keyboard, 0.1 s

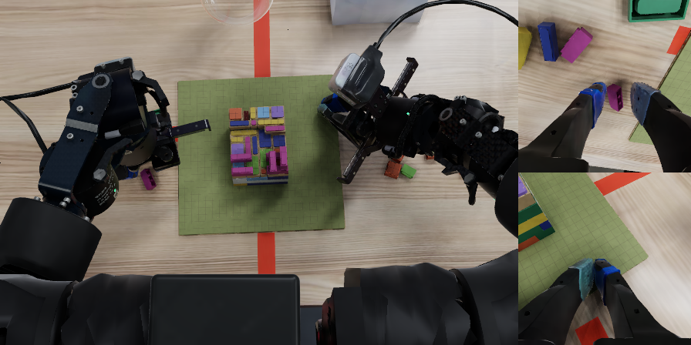R 67 836 335, -68 62 40, 51 0 86, 0. L -146 835 261, 1 100 1, 97 -1 26, 21. Camera 849, -1 96 29, 100 1 0

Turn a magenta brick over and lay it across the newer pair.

L> d1 r7 e1
